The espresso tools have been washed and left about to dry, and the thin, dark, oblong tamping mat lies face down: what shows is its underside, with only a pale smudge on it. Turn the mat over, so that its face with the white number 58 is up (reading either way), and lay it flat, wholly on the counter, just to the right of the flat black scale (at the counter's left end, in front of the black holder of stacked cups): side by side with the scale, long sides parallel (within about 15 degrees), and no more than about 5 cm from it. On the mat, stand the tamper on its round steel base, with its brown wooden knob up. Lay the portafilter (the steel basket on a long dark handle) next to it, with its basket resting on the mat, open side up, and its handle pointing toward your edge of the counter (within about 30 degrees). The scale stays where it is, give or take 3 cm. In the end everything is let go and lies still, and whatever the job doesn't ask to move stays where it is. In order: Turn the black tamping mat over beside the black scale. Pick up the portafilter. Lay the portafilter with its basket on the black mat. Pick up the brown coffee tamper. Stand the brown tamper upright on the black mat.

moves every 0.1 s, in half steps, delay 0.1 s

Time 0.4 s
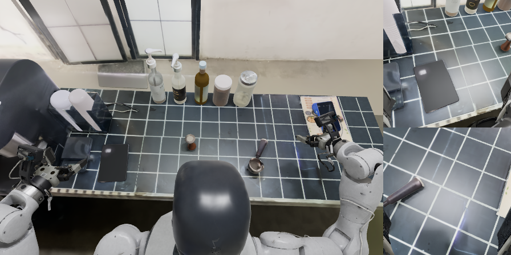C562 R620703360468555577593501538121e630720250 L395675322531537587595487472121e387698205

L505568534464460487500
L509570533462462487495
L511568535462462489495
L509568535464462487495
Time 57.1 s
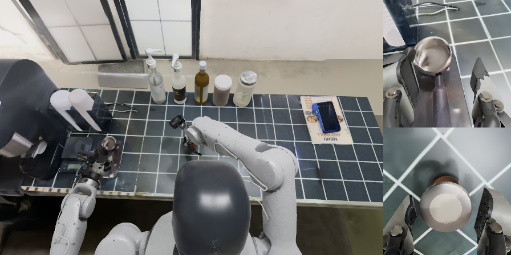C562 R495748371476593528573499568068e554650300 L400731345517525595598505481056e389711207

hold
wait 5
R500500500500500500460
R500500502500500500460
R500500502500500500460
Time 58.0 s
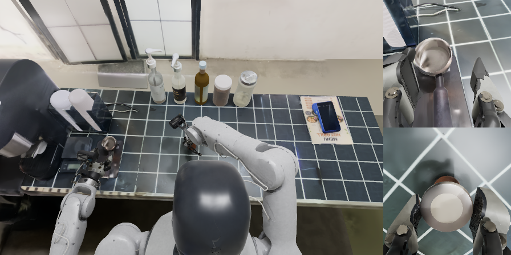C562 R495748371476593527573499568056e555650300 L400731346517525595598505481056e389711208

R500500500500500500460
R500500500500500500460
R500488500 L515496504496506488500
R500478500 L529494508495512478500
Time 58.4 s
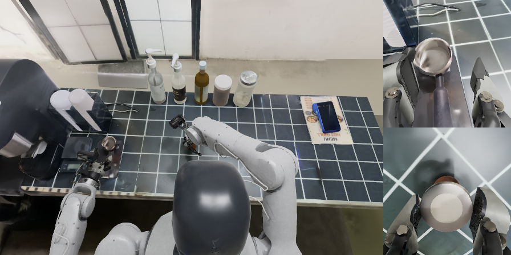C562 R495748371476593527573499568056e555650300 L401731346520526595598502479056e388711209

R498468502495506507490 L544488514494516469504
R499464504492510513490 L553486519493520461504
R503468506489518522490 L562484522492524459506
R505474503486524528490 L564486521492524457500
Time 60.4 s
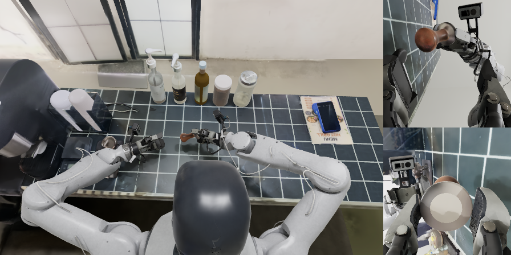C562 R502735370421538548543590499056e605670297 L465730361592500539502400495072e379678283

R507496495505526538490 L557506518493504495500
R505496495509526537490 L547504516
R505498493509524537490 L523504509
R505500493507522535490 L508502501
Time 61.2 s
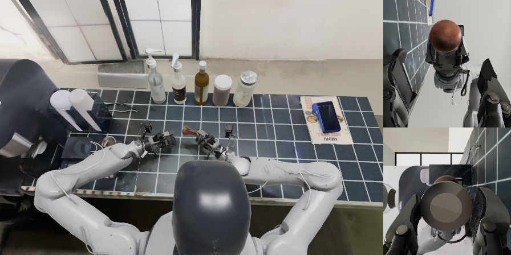C562 R505734370433498574500600503056e609686299 L477731365593499537499400499072e384681291

R496494499e495492505
R496494499
R498494500
R498494500
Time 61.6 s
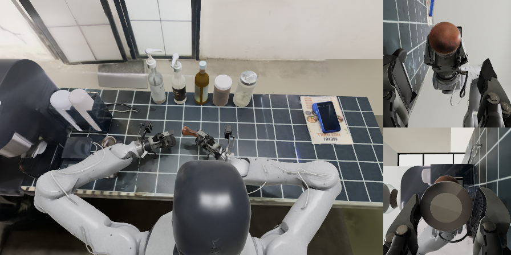C562 R504735370433497574498600502056e608686300 L476731365593499537499400499072e384682291

R498496498
R498496500
hold
hold
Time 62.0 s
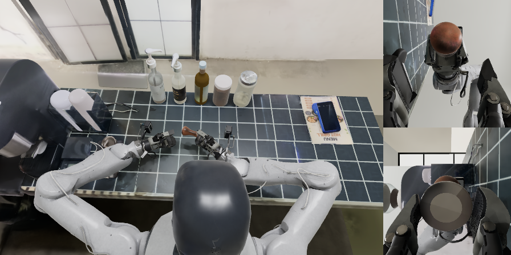C562 R504734370433497574498600503056e608686300 L476731365593499537499400499072e384682291

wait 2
L513500506500498500500
L528500512
L546498514500498500500
L553498519502496500500
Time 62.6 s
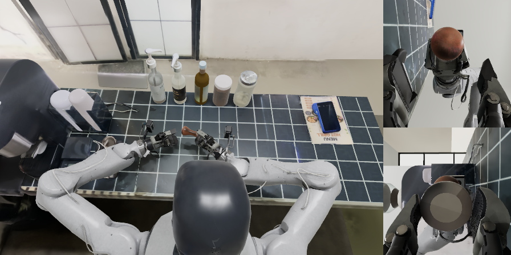C562 R504734370432497574498600503056e608686300 L480731367592499539499400499072e385682293

L553498515502498500492e520512528
L546498514500500500492e517514524
L532498514500500498492
L524500511
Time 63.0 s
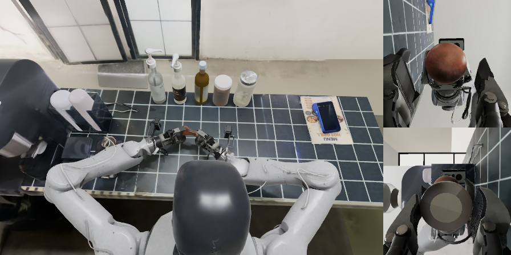C562 R504734370432497574498600503056e608686300 L489730370592499540499400499064e389683298

L511500507
L505498503
hold
hold
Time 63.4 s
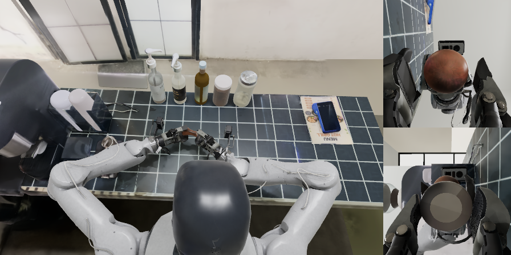C562 R504734370433497574498600503056e608686300 L491730371592498540499400499062e391683300

L500500500500500500460
L500500500500500500460
L500500500500500500460
L500500500500500500460
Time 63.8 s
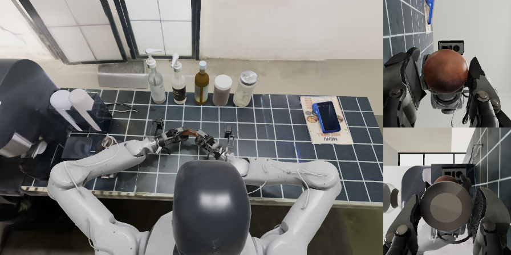C562 R504734370433497574498600503056e608686300 L491730371592498540499400499048e391683300

L500500500500500500460
L500500500500500500460
hold
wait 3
R500500498500500500521
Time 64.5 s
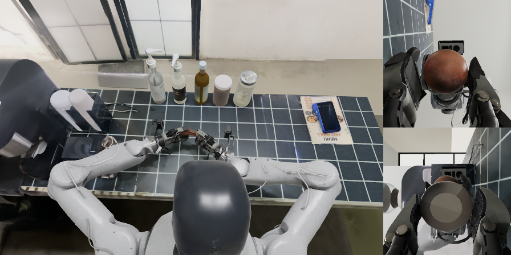C562 R504734370433497574498600503056e608686300 L491730371592498540499400499048e391683300

R500500498500500500521
R500500498500500498518
R500506498
R502506500
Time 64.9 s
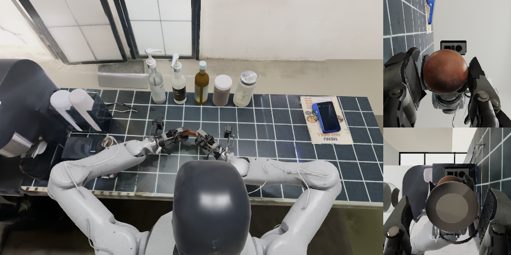C562 R504733370432496574498600503075e608686300 L491731371592499540499400499048e391683300

R502506500
R502506500
R512504486 L498498502
R525502474 L494498503
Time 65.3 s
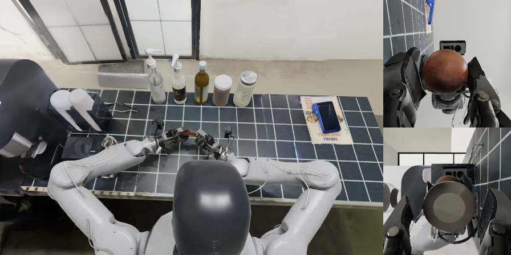C562 R504734369432497574499600503075e609686299 L491731371592499540499400499048e391683300

R541496460 L477498505500498502490
R550492455 L461496509501498504490
R554486452 L438494507504498516490
R554482452 L426492504508496525490
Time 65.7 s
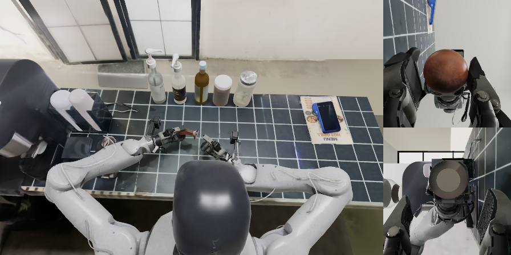C562 R511734361432497573499600503075e616685293 L486730371592501540502400498048e388682297

R543480462 L415484496511494535490
R534484471 L413480486512496543490e447484410
R520490485 L407474483514496542490e448500400
R510494497 L404470481516496540490
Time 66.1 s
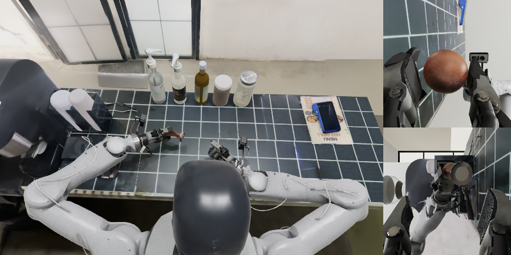C562 R519731354432497574499600503075e623684283 L467729369586527543534406492048e378679280

L402472475513496539490
L397474472511494539490
L393474472511494537490
L395472472513496537490
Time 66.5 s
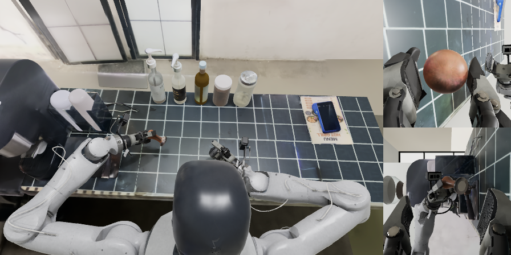C562 R520730354433497574499600503075e624684282 L449726364575547547558420487048e372685263

L395476472513496537490
L395480472511496537490
L395484470511496537490
L393486470511496537490
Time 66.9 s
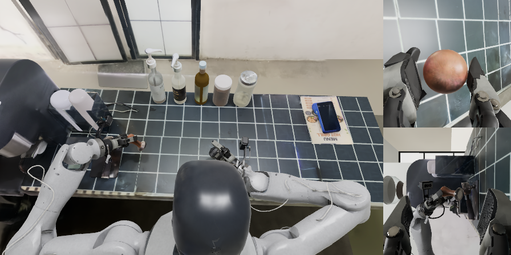C562 R520730354433497574499600503076e624684281 L427723357558563552579441483048e371696250

L393490470509494539490
L393492470510494541490
L395496470510496543490
L393502470508494545490
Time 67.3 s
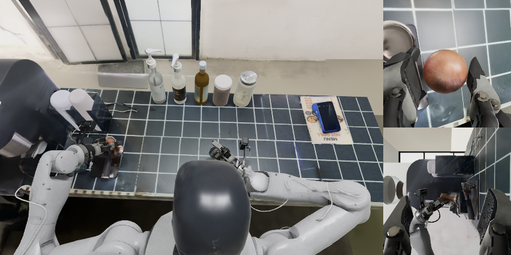C562 R520730354433497574499600503076e624684281 L405722351536573558593468482048e372703241

L404520475507494537490e510506456
L412538480506496529490e510502454
L433562485500498518490
L454574490499498506490
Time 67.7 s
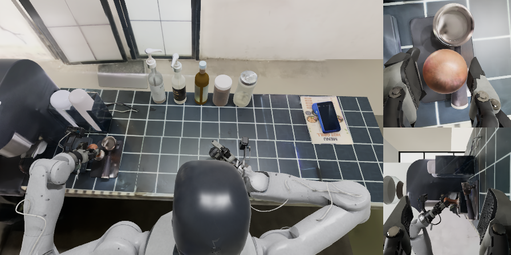C562 R520730354433497574499600503076e624684281 L387727347516577562598494483048e374705233

L477568495
L489556495
L498528498
L498512498
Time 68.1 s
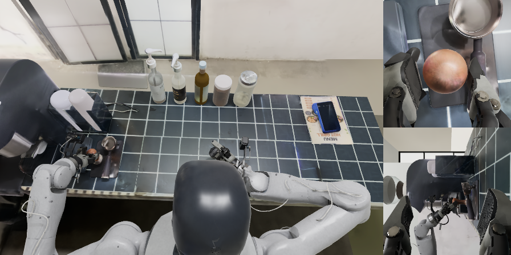C562 R520730354432497574499600503076e624684281 L382737346514577562599495484048e376706230

L500504500
L500504500
hold
L500512498
L500520498496500499490
L499526496494500497490
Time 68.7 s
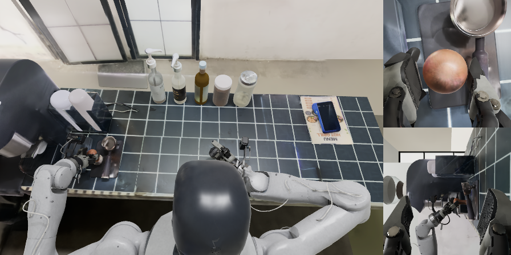C562 R520730354432497574499600503076e624684281 L382739346514577562599495484048e376706230

L500528498495500497490
L502522498
L502518498
L500510498498500498521
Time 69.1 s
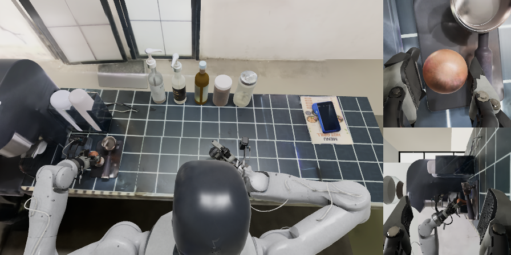C562 R520730354432497574499600503076e624684281 L382744345515578560598493484048e376706230

L500504498498500498521
L500502498500500500518
L500502500500500500505
hold
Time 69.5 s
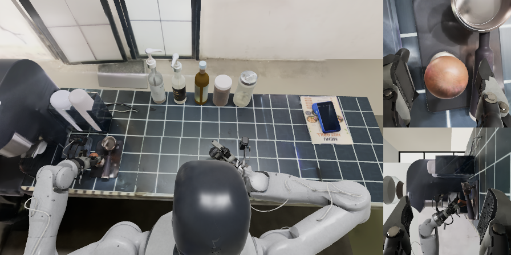C562 R520730354432497574499600503076e624684281 L382744345516578560598492484067e376706230

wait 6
L499482490
L495464480
L492432475508502501500
L494412473514504502500
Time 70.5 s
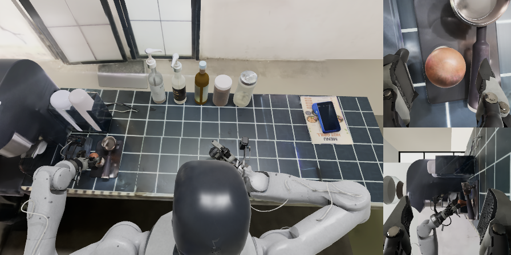C562 R520730354432497574499600503076e624684281 L382740343516579559598492483068e376707228

L497394476527508502500
L499388480535512501500
L498404484535510501500
L499420490531508502500e517510473
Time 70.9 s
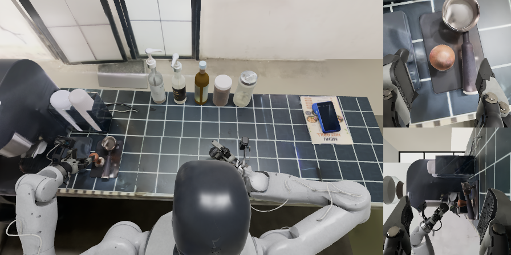C562 R520730354432497574499600503076e624684281 L382721338520567571597497475068e380712223

L501456494518504500500e507498481
L497488496
hold
hold
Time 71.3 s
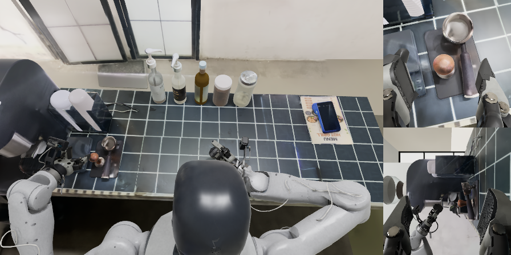C562 R520730354432497574499600503076e624684281 L382713337523560577596499472068e382713220

hold
hold
hold
hold
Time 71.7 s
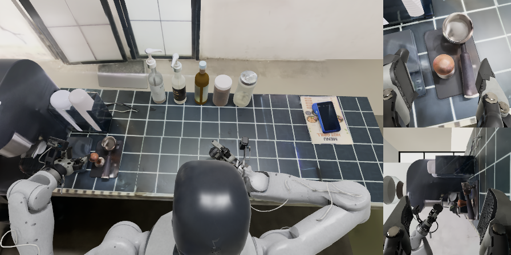C562 R520730354432497574499600503076e624684281 L382713337523560577596499472068e382713220

hold
hold
hold
hold
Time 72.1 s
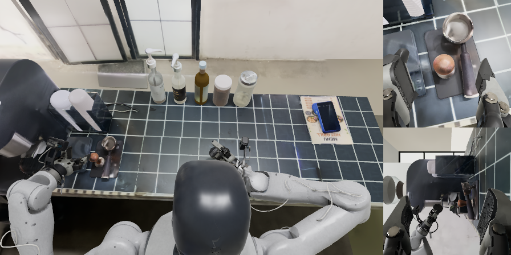C562 R520730354432497574499600503076e624684281 L382713337522559577596499473068e382713220

hold
hold
hold
hold
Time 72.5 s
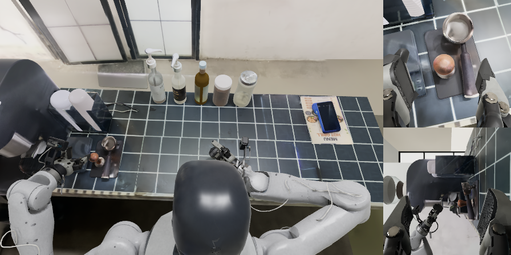C562 R520730354432497574499600503076e624684281 L382713337522559577596499473068e382713220

done
